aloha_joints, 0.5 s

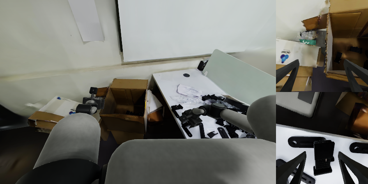R joints -3 64 -26 -106 -33 -5 -65, 396 -277 44, -6 15 -99, 93 36 0, 66. L joints 19 29 18 -123 10 50 -11, 519 379 149, 75 12 -65, 0 -98 -19, 89. Torso joints 720. Base. Camera 60 65 702, 71 1 -71, 0 -100 -2
[0.337, 0.498, 0.320, -2.145, 0.171, 0.875, -0.196, 0.99, -0.045, 1.109, -0.454, -1.856, -0.567, -0.085, -1.138, 0.74, 0.720, 0.000, 0.000, 0.000]

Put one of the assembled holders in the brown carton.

[0.337, 0.498, 0.320, -2.145, 0.171, 0.875, -0.196, 0.99, -0.041, 1.058, -0.454, -1.800, -0.606, -0.119, -1.126, 0.33, 0.720, 0.000, 0.000, 0.000]
